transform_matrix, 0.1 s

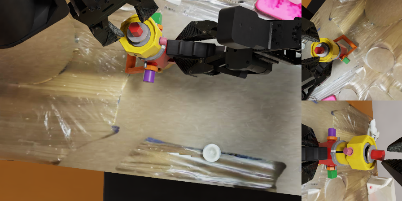R 302 -45 70, 7 86 -51, 99 -10 -2, 26. L 312 1 206, -13 0 -99, 58 -81 -8, 32. Camera 146 -210 901, 8 25 -96, 2 -97 -25
right matrix: 0.069 0.995 0.073 0.302 0.506 -0.098 0.857 -0.045 0.860 -0.022 -0.510 0.070; gripper: 0.026
left matrix: 0.807 0.576 -0.129 0.312 0.581 -0.814 0.003 0.001 -0.103 -0.077 -0.992 0.206; gripper: 0.032

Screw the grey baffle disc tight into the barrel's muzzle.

right matrix: 0.069 0.995 0.072 0.302 0.507 -0.097 0.856 -0.044 0.859 -0.023 -0.511 0.070; gripper: 0.000
left matrix: 0.797 0.581 -0.163 0.313 0.589 -0.808 -0.003 0.000 -0.134 -0.093 -0.987 0.199
